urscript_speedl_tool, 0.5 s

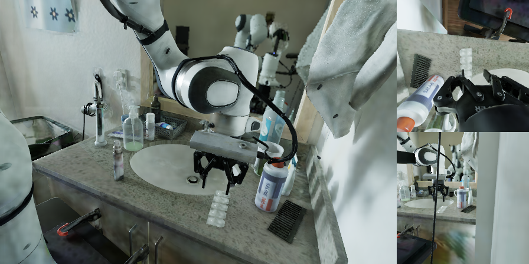R 82 345 446, -1 100 -2, -96 -1 30, 60. Camera 409, 4 39 92, 100 -10 0

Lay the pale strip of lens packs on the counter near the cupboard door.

speedl(in_tool([0.002, -0.008, 0.007, 0.01, -0.01, -0.01]), a=5)
rq_move(78)
